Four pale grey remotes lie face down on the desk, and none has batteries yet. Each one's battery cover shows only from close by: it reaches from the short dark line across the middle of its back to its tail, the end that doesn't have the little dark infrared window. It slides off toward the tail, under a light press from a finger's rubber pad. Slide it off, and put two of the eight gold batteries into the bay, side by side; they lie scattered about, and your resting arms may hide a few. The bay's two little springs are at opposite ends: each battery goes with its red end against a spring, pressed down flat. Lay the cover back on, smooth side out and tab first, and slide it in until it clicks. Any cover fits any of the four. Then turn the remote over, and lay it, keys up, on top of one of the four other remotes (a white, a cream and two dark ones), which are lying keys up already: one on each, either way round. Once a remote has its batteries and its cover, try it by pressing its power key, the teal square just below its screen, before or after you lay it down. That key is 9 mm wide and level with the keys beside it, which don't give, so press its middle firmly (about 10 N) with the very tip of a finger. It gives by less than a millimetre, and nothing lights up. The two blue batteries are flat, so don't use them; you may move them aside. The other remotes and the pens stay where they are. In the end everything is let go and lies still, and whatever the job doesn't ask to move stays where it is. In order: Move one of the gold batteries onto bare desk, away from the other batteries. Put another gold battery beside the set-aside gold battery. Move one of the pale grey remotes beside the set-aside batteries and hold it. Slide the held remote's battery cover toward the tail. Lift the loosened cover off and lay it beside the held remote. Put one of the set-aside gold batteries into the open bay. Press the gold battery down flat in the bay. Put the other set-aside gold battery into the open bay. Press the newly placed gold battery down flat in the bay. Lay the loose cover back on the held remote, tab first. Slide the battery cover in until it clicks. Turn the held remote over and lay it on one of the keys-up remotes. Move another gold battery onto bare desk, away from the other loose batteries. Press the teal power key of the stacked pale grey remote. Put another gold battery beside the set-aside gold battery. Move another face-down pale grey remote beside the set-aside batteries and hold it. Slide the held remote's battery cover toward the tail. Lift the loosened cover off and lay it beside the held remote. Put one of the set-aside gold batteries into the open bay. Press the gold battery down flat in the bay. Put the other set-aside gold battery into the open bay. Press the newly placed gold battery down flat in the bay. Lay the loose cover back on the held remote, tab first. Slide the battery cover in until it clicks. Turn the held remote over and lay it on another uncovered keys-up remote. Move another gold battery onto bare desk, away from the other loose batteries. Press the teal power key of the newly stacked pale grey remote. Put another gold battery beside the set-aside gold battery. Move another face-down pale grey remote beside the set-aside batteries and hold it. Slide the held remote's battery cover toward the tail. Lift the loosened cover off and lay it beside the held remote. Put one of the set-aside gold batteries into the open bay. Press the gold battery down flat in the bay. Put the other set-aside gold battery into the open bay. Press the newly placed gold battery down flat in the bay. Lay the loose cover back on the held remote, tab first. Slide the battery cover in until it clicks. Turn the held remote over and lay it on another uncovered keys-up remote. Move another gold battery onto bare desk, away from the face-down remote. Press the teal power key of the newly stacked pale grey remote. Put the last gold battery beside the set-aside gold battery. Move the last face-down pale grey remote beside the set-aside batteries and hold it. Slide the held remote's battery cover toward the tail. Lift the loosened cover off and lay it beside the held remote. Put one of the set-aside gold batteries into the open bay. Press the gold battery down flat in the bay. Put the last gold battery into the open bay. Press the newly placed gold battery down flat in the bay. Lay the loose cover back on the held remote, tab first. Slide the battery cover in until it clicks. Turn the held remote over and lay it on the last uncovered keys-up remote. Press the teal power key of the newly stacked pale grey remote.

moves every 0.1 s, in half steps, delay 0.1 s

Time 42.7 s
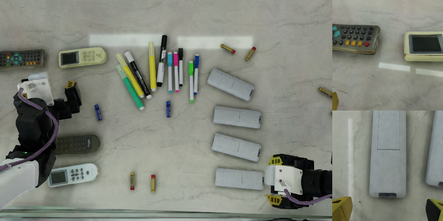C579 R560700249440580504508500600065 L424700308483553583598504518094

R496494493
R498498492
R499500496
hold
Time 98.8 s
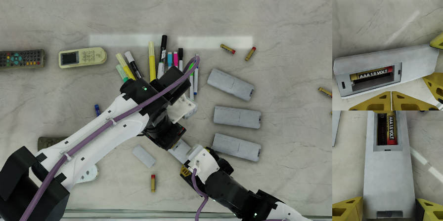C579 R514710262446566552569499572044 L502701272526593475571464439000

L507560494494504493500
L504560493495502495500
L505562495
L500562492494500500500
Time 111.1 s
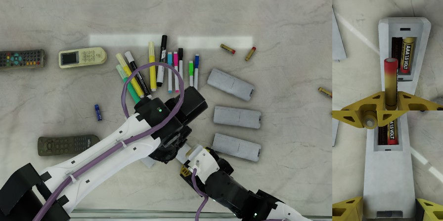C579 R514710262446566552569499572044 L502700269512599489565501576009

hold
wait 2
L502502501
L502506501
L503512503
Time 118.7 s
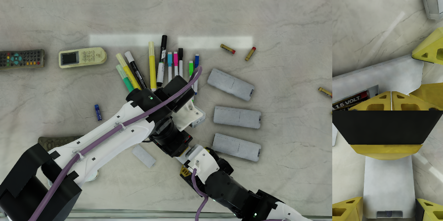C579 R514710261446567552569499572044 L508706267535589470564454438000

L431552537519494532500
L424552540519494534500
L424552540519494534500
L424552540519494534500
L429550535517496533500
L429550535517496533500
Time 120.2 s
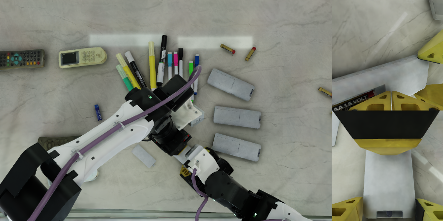C579 R514710261446567552569499572044 L507706269534590472564456437000

L414554541515494533500
L430548524511496528500
L433548521511496528500
L433548520509496529500
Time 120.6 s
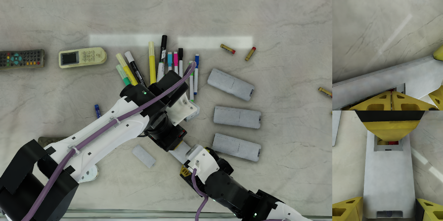C579 R514710261446567552569499572044 L504707272533591474565458437000

L433548520510496530500
L433548520510496530500
L433548520509494529500
L435548519509494529500
L435548519509494529500
L442540515507494527500
L451534511502494524500
L466518503497496519500
L480502495491496515500
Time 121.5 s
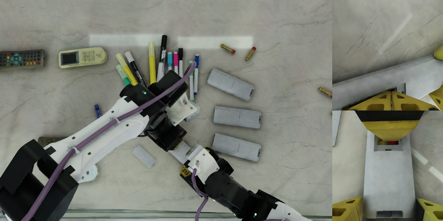C579 R514710261446567552569499572044 L504707272533591474565459436000

L482480494491496513500
L481460492492496510500
L477454491494496508500
L473454491496494507500
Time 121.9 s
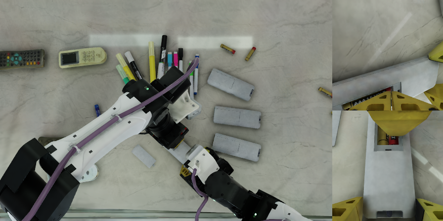C579 R514710262446567552569499572044 L505705273532591473566458437000

L472462489496496507500
L475464492497496505500
L479464497501496504500
L479466497
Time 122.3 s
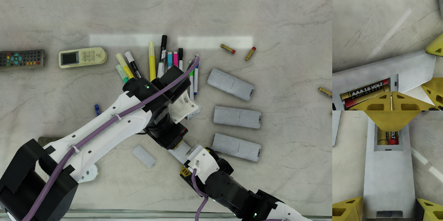C579 R514710262446567552569499572044 L504704272530591471566458438000

L481468499
L481468499
L481474499
L484488500
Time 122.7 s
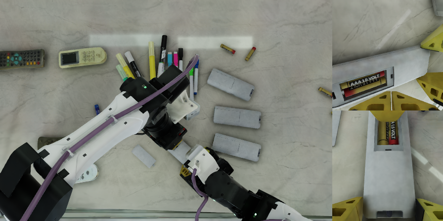C579 R514710262446567552569499572044 L503700271530591472566458438000

L487500499
L492506500
L496508499
L496508501
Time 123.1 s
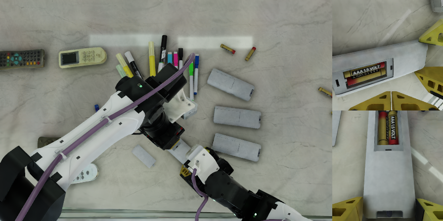C579 R514710262446567552569499572044 L502699271530591472567459438000

L498506501
L500506500
L499506498
L500506500
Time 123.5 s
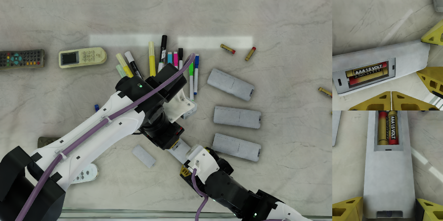C579 R514710262446567552569499572044 L501699271529592472568460438000

L499504498
L499504498
L499504498
L499504498
L499504498
L499504498
L500504500
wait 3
L494502502504510501540
L486502502508522500540
L468502504518550499524
L449502503527574499500
L434498499533600493500
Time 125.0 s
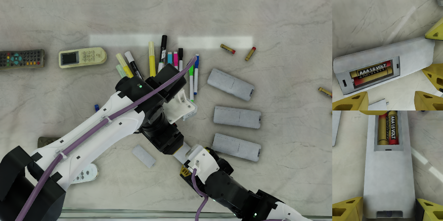C579 R514710262446567552569499572044 L500700272526593474560463430040

L426490494538618488500
L428482494542630479500
L435480496544634470500
L445488494538634465500
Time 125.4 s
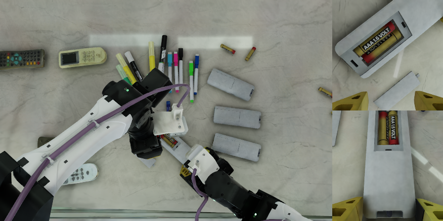C579 R514710262446567552569499572044 L489701270519595476515473405040

L458494496535632460500
L475500498531616461500
L487502497525600462500
L502500499519572468500
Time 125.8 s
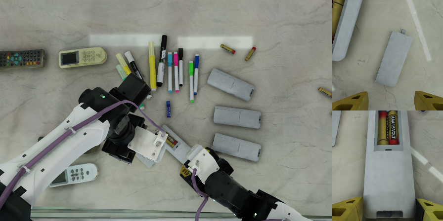C579 R514710262446567552569499572044 L479702267519596477459486410040

L511500501512550474500
L516496504509532479500
L516496504506520482500
L515494502502512485500
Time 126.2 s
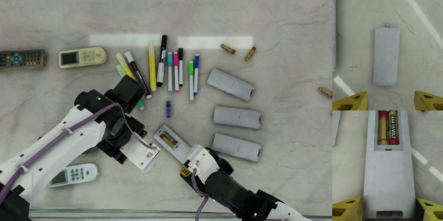C579 R514710262446567552569499572044 L478704267520595477438494421040

L513494501501508487500
L513492501501506487500
L512492499501504489500
L512492499499504490500
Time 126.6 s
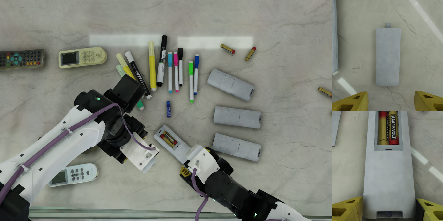C579 R514710262446567552569499572044 L478704267521595478436496423040

L512492499499504490500
L511490501502504491500
L509492502502502493500
L504492501
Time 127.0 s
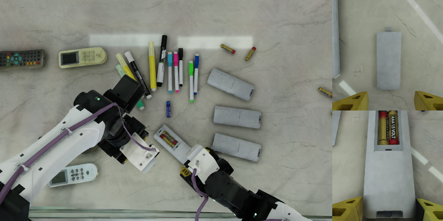C579 R514710262446567552569499572044 L479704267523594477435497424040

L502494501
hold
hold
hold
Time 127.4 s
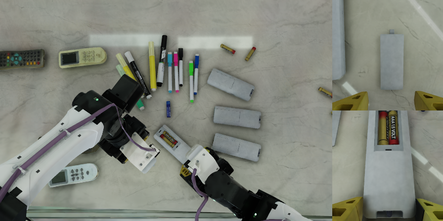C579 R514710262446567552569499572044 L480703267525594478435499424040

hold
L498506501501500504500
L498510501503502505500
L500522500506502509500
L501532502511502512500
L497538503510502514500
L497540503510502514500
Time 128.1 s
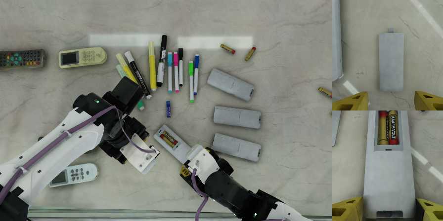C579 R514710262446567552569499572044 L480705267525594479435500424040

L497536505505500513500
L495538503503498512500
L494534502501496512500
L494534500499496513500
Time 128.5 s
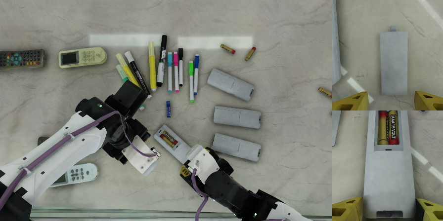C579 R514710262446567552569499572044 L480707268524596482433503426040

L494530500499496513500
L493526498499498513500
L493526498499498513500
L493524496499498513500
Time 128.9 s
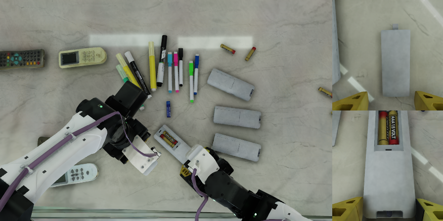C579 R514710262446567552569499572044 L480708268523596483433503425040

L495520495499498511500
L496512499500498506500
L496506501
hold
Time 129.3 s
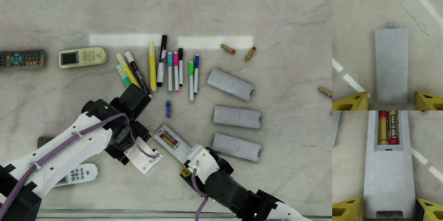C579 R514710262446567552569499572044 L479711267519597482434499425040

hold
L498502501500498500481
L498502501500500500481
L498502499499500502489
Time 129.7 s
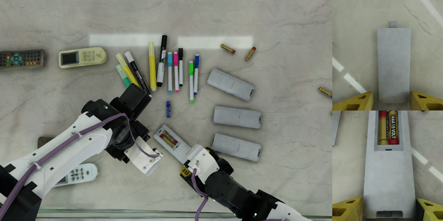C579 R514710262446567552569499572044 L480711268519597483434500425028

L497502497
L497502497
L497502497
L494492493497500503506
L491484490495500503500
L491464488493500504500
L488446487493500506500
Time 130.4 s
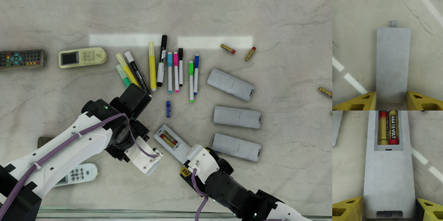C579 R514710262446567552569499572044 L480711268519597483434500425025

L497432497495500503500
L509424510
L524432527502500499500
L532444535
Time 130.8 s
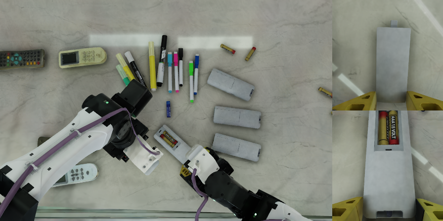C579 R514710262446567552569499572044 L479706268516597480434495425025

L541462547499502504500
L546480550496502507500
L540494541496502507500
L531496533497500505500
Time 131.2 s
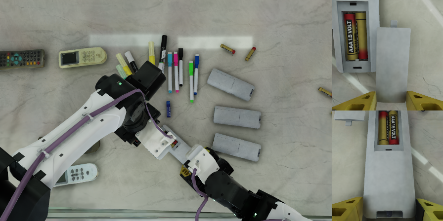C579 R514710262446567552569499572044 L486703277515597482434496425025

L519500518
L516502512
L512500507
L514496507
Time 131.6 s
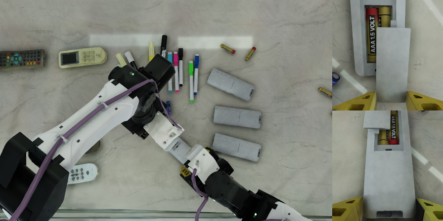C579 R514710262446567552569499572044 L489706281512597481434493425025

L512492507
L512490505
L512490505
L512490505
L512490505
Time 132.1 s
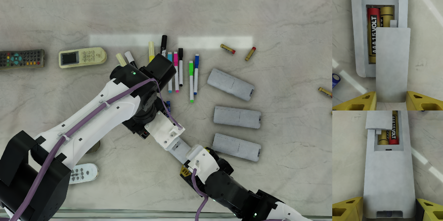C579 R514710262446567552569499572044 L489706281512597480434493425025

L509490504
L504490501
L502492499
L499494496
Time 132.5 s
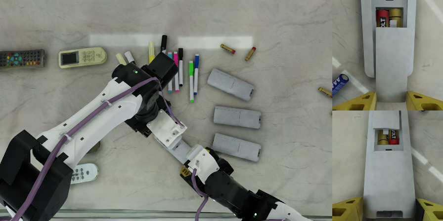C579 R514710262446567552569499572044 L491706282513597481434494425025

L499494496
L499494498
L499496498
L502496499
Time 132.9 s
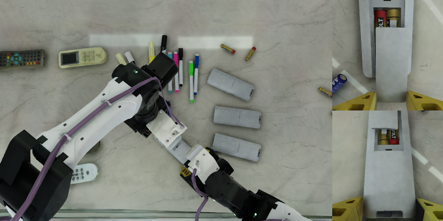C579 R514710262446567552569499572044 L490706282512597481434494425025

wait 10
L504500499
L506500498502498501500
L506504498
L506506498503496503500
L504508501
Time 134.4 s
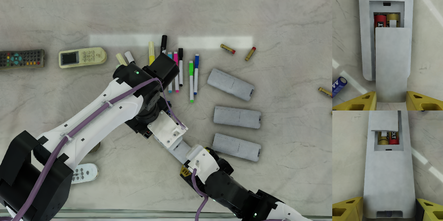C579 R514710262446567552569499572044 L491705281512597480434493425025

L503508503
L502508506
L500510506
L500508506
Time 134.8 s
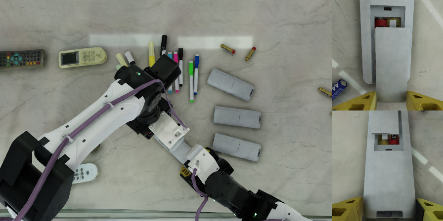C579 R514710262446567552569499572044 L492705281512597480435493424025

L500510506
L500508506
L500508506
L500508506
L500508506
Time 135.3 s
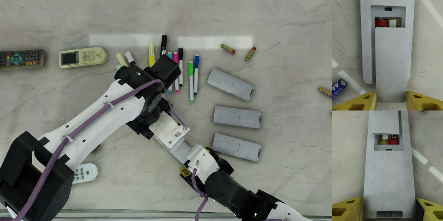C579 R514710262446567552569499572044 L492705281512597480436493424025

L500508506
L499508504
L499506502
L498506499
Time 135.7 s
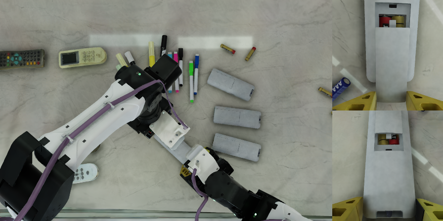C579 R514710262446567552569499572044 L492706282512598482436494424025

L498506499
L497506497
L497506497
L497506497
L497506497
L497506497
L497506497
L497506497
L497504497
L498504499
L497504497
L498504499
L498504499
L501474502501500498500
L502442506505500497500
L497432503
L493422498
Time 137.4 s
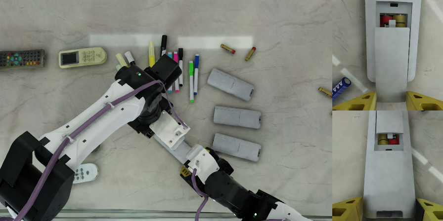C579 R514710261446567552569499572044 L492706282512598482436494424025

L493434496507500494500
L495444495508502492500
L499470498505502495500
L502498499501502498500
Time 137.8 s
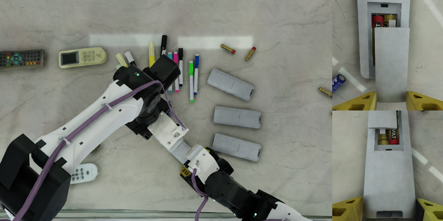C579 R514710261446567552569499572044 L490704280511598481436493424025

L506502507
L508504508
L508498508
L508490508
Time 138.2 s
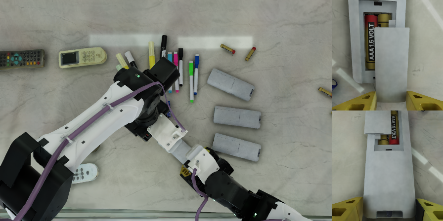C579 R514710262446567552569499572044 L490706279510598480436491424025

L508490508
L508490508
L508490508
L508490508
L508490508
L508490508
L508490508
L508490508
L508490506
L508490506
L506492507
L506492507
L505492505
L502492501
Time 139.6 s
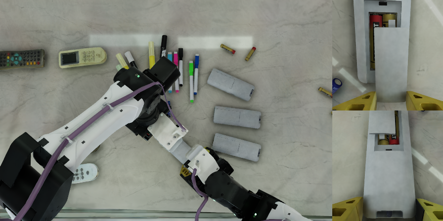C579 R514710262446567552569499572044 L491706280511598482435493424025

L499492498
L499492498
L499492498
L499492498
L499492498
L499492498
L499492498
L499494498
L499496498
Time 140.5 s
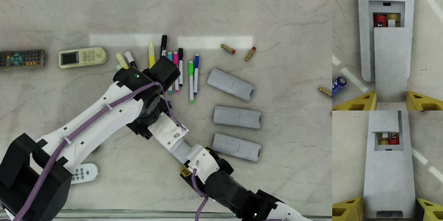C579 R514710262446567552569499572044 L491705281512598483435495424025

L497498497
L497500495
L497500495
L497500495
L497502497
L499504498497502505500
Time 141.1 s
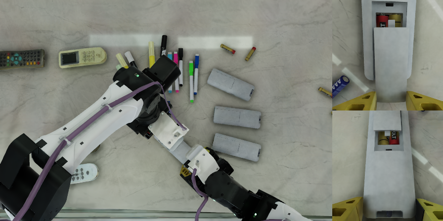C579 R514710262446567552569499572044 L491705281512598483435495424025

L500506500
L500512500497502505500
L497520497498502507500
L497524495496502507500
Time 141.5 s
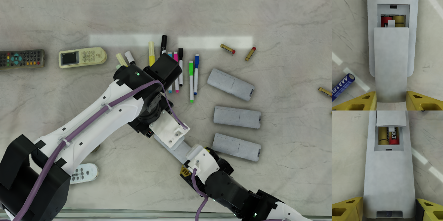C579 R514710262446567552569499572044 L492703282513598484435496424025

L497524497498502507500
L495524497497500505500
L493524498496500507500
L494524500496500507500
L493524498496500507500
L493524498498500507500
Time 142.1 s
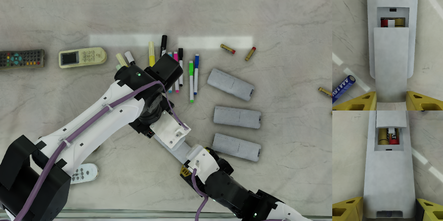C579 R514710262446567552569499572044 L493703282513598484434496425025

L493522498497500505500
L494514500
L496510499
L496508499
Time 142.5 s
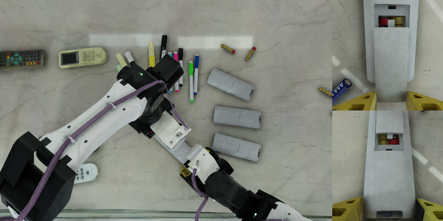C579 R514710262446567552569499572044 L492705281511598482434494425025

L496506499
L498504499
L498504499
L498504501
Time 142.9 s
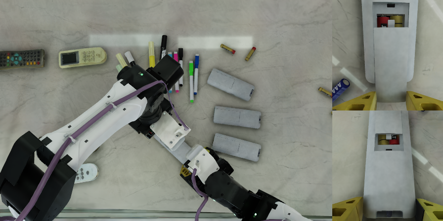C579 R514710262446567552569499572044 L492706281510598482434493425025

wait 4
L495480495
L489460488498500501500
L476458473495502503500
L464456458491502506500
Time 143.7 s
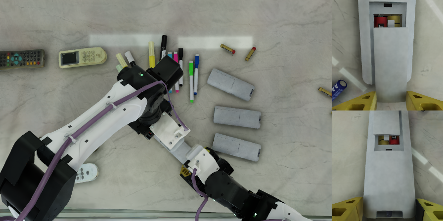C579 R514710262446567552569499572044 L492706281510598482434493425025

L465458460493502506500
L473458468
L491486490
L505512505
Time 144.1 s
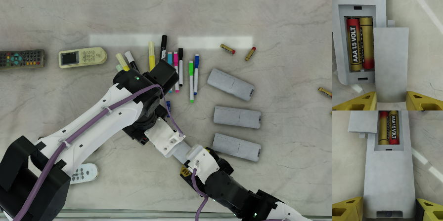C579 R514710261446567552569499572044 L488705277507597478434488426025

L515504519505500497500
L525498531509500494500
L525490531511498493500
L522490529509498494500
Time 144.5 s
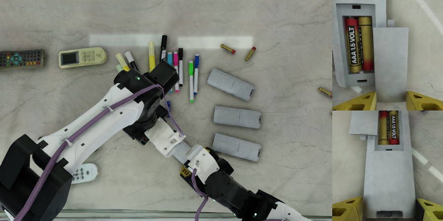C579 R514710262446567552569499572044 L488706277507597478434488426025

L518490522507498494500
L516490521507498494500
L515490519507500494500
L515490519507500494500
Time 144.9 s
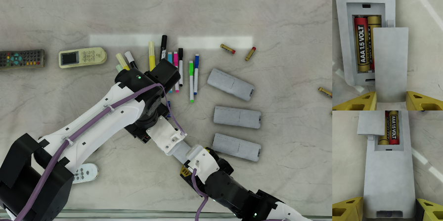C579 R514710262446567552569499572044 L489706278508598480434490426025

L512490515505500497500
L509492510
L503496503
hold
